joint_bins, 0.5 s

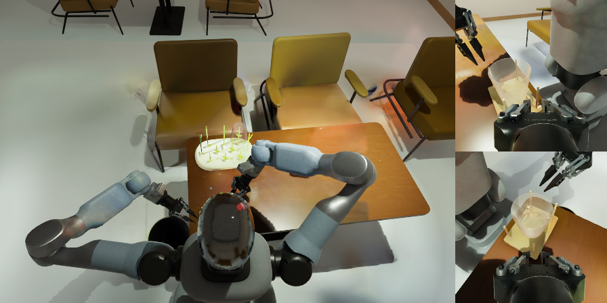R joints -108 -57 72 108 62 2 -56, 321 -31 116, -30 40 -87, 80 60 0, 20. L joints 116 8 -72 -119 -50 -5 69, 232 135 102, -31 -74 -60, -92 38 0, 22. Camera -174 7 1234, 56 -1 -83, 0 -100 1

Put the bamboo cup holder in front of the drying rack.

122 124 128 132 126 126 139 55 134 133 131 123 131 127 114 54
